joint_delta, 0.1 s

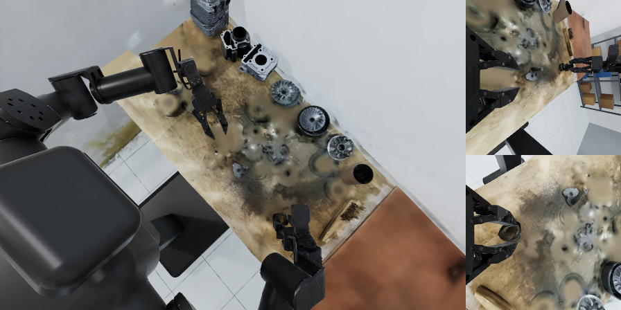R joints 13 -51 2 -131 10 67 63, 328 -320 78, 18 25 -95, 79 -62 -1, 38. L joints -19 39 -27 -103 -1 11 -83, 360 76 136, -19 -73 -66, -95 29 -5, 39. Camera 242 -123 912, 13 13 -98, 74 -67 1

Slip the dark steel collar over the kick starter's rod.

R423433568506492414558478 L500500500500500500500501
